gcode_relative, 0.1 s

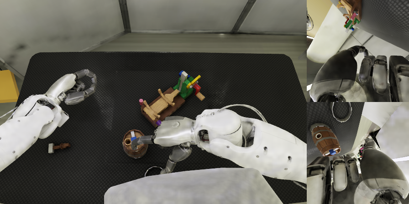R 289 56 165, -41 43 -81, -66 -75 -6, 93, tips -56 -45 201, -53 -153 200, -18 -77 99, 1 -78 93, 19 -85 82. L 546 252 149, 29 -82 -50, 95 32 2, 0, tips -38 94 188, -39 99 189, -21 74 101, -1 77 95, 18 83 84. Camera 176 52 786, 42 0 -91, 1 -100 0

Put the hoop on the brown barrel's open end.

T1 G91 G1 X-4.3 Y-10.3 Z-21.1 A-2.0 B-0.6 C2.3 S94.9
